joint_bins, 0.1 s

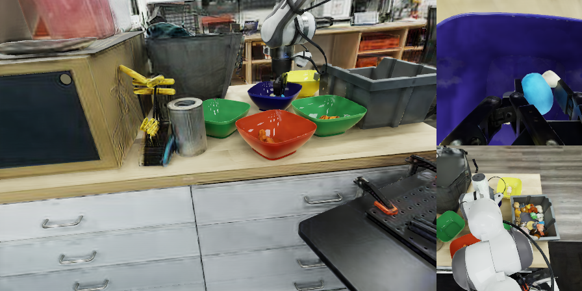R joints -4 48 -1 -84 0 133 -46, 717 -51 44, 0 -1 -100, -64 77 -1, 41. Camera -97 576 402, 81 -33 -49, -42 -91 -7

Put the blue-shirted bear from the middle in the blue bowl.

128 128 128 128 128 128 128 169
